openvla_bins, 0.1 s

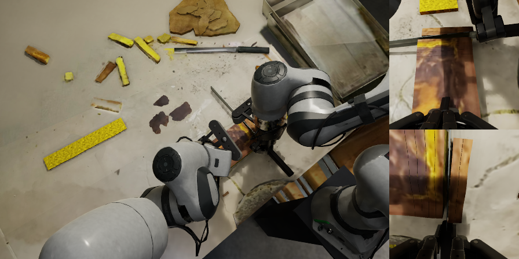R 232 61 917, 19 53 83, 77 -61 21, 17. L 83 75 906, 40 1 91, 55 80 -25, 1. Camera 943, 0 -31 -95

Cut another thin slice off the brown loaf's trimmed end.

128 128 128 128 128 128 0 128 128 128 128 128 128 1
